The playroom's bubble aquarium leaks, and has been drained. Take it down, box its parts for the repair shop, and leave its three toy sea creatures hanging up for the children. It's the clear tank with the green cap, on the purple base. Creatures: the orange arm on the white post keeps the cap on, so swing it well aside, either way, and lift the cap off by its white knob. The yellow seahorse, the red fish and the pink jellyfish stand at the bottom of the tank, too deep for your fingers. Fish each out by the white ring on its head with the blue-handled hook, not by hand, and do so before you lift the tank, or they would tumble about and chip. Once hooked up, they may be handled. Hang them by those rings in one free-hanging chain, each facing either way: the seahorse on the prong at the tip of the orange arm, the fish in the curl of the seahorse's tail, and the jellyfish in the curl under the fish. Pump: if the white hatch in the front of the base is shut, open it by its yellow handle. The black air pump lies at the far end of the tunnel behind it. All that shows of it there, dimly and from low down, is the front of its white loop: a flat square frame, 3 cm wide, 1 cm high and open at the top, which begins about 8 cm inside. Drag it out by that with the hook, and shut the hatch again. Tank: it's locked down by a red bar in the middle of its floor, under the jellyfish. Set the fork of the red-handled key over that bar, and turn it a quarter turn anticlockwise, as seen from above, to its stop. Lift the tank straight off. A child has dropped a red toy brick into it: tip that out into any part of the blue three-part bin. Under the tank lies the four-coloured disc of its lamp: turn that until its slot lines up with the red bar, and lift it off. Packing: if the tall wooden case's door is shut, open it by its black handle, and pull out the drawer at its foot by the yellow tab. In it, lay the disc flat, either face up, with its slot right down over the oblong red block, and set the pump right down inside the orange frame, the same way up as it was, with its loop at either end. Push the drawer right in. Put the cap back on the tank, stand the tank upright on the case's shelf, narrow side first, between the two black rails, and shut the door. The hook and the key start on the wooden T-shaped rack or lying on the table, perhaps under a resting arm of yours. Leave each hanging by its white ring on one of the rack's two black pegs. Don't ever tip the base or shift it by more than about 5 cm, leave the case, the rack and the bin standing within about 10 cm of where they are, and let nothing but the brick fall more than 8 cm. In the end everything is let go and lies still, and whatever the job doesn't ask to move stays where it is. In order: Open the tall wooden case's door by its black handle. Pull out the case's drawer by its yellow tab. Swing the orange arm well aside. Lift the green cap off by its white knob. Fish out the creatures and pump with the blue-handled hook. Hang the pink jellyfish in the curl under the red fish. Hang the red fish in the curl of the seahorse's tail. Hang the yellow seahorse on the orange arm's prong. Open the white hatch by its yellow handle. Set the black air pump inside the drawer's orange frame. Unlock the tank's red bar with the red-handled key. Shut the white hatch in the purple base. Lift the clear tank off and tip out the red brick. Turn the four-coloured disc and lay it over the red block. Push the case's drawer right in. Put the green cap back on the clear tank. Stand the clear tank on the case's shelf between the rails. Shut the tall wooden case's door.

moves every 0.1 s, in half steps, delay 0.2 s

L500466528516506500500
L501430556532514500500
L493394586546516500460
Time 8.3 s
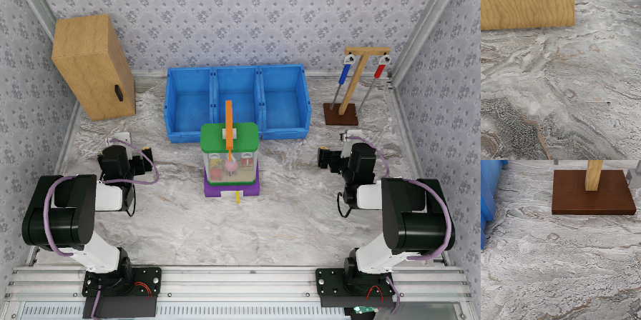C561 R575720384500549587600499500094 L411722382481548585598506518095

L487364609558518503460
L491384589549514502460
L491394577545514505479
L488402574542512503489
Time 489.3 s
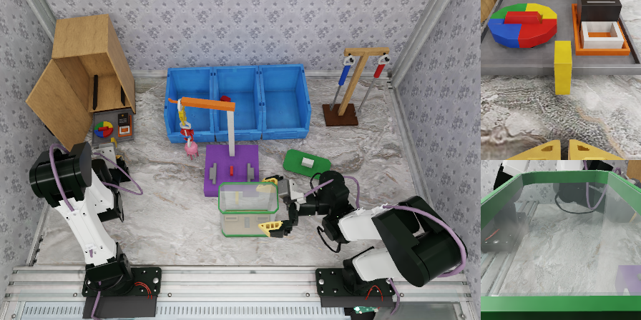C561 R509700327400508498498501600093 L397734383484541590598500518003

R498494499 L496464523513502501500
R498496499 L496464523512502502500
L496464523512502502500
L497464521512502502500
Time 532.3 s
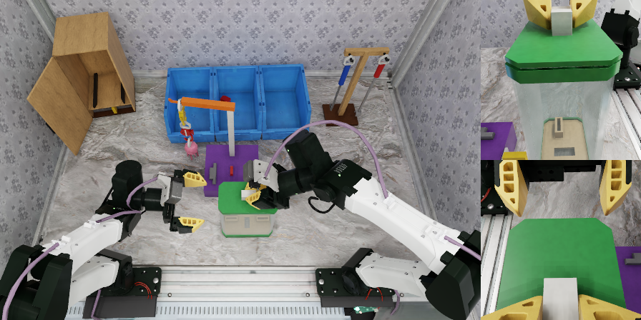C561 R501683328418557500499499600018 L477693328599511499499503400093

R503506502 L495514497492496502500
R503506502 L495516497492496502500
R503506502 L495516497492496502500
R503506502 L495514497494496503500
R503506502 L495516497494496503500
R503506502 L495516497492496502500
R502506501 L495516497492496502500
R502506501 L495514497492496502500
R502506501 L495514497494496503500
R503506502 L495516497494496503500
R503506502499502497525 L495516497492496502500
R502506501499502497525 L495514497492496502500
R502506501499502497515 L495516497492496502500
R502506501 L495514497494496503500
R503506502 L495514497494496503500
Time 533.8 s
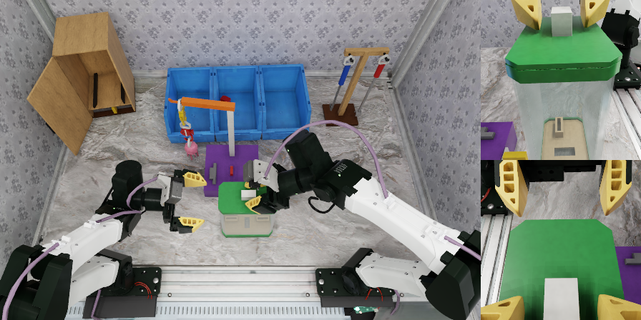C561 R501683328418557500499499600042 L477693328599511499499503400093

R503506502 L495516497492496502500
R507512495497500494500 L495514497492496502500
R511518488493498492500 L495514497492496502500
R525492484494496494500 L495514497494496503500
R536466481495494497500 L495514497494496503500
R545442486498496499500 L495516497492496502500
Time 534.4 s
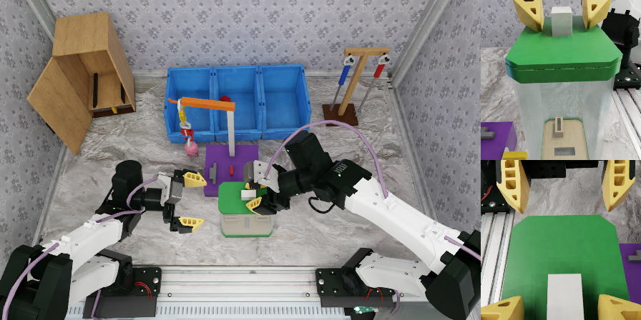C561 R502683327419558499499501600042 L477693328599511500499503400093

R545422493503498504500 L495514497492496502500
R539426496506498506500 L495514497492496502500
R532440495504498505500 L495514497494496503500
R520474493503500499500 L495514497494496503500
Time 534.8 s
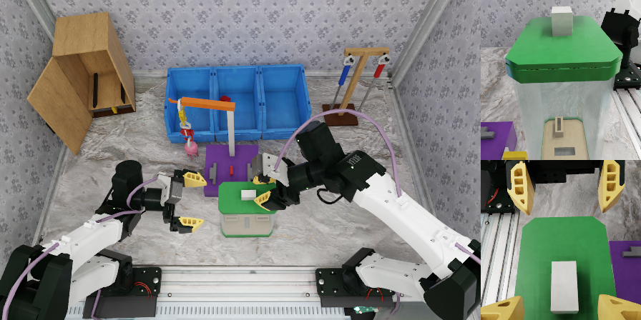C561 R507675327418558499499501600042 L477693328599511500499503400093

R511496492 L495514497492496502500
R507508495500500496500 L495514497492498502500
R506506497 L495514497492496502500
R505506496 L495514497494498503500
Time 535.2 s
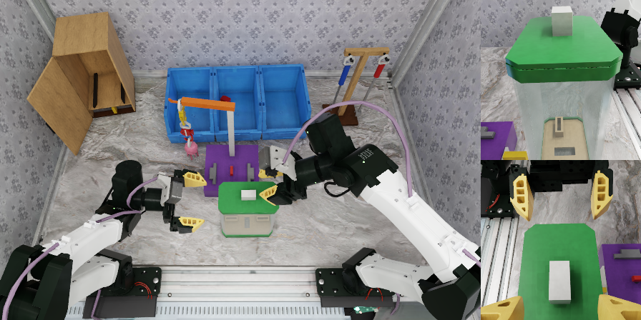C561 R509670328418557500500500600042 L477693328599511500499503400093

R506506497 L495514497492498502500
R505506498 L495514497492496502500
R505506498 L495514497495496502500
R505506498 L495514497495496502500
